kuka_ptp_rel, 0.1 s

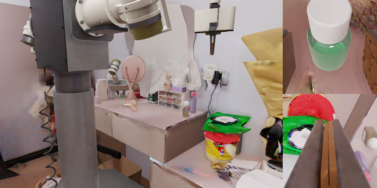R joints 26 34 -108 -72 -101 35, 435 -380 345, 9 2 -100, -34 94 -1, 0. L joints 24 52 -93 161 -85 77, 602 404 43, 63 46 -63, 59 -80 1, 42. Camera -362 -719 322, 72 67 -19, 68 -73 0

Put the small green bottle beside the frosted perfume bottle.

L: PTP_REL {A1 0.21, A2 -0.07, A3 0.89, A4 0.16, A5 0.97, A6 0.19}
L: GRIP(40.3)
